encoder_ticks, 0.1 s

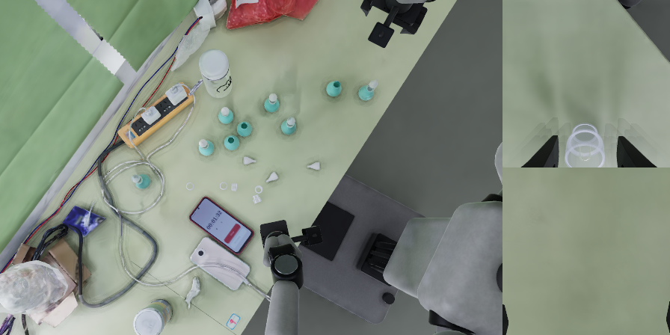R joints -52 98 -68 -106 -3 -3 -56, 293 -464 187, 0 0 -100, 100 -2 0, 89. L joints -56 48 -100 -109 -33 17 -49, 282 123 21, 1 0 -100, -63 78 0, 32. Camera 362 101 1157, 6 -11 -99, -89 -46 0
1456,3168,1273,846,2017,2013,1408,89,1411,2599,913,807,1671,2242,1495,32

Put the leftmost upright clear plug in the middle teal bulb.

1456,3168,1273,846,2017,2013,1408,89,1411,2597,916,810,1671,2236,1496,33
